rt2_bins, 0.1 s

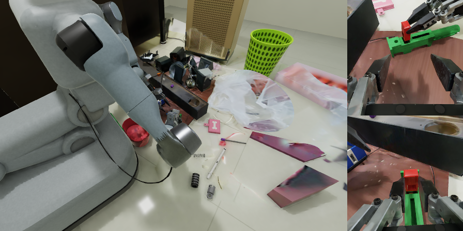R 395 -99 81, 71 53 -47, 59 -81 -2, 19. L 369 -15 105, 24 -76 -60, -95 -31 0, 59. Camera -97 -660 893, 43 53 -74, 77 -63 0

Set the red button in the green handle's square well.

0 128 128 127 128 128 128 255 128 128 128 128 128 128 105
